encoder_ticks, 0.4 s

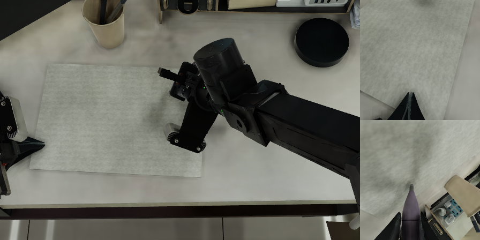R joints 34 118 74 -1 -2 -128, 439 5 46, 55 43 -72, 11 81 57, 21. L joints 16 108 53 -29 52 84, 336 263 11, 27 -75 -61, -94 -35 1, 0. Camera 6 -5 853, 41 2 -91, 0 -100 -2
2437,3387,2893,2042,2027,593,21,2236,3275,2654,1716,2643,3002,0

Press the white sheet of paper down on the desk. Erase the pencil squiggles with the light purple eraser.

2431,3311,2887,1977,2005,585,0,2234,3278,2653,1714,2615,3002,0
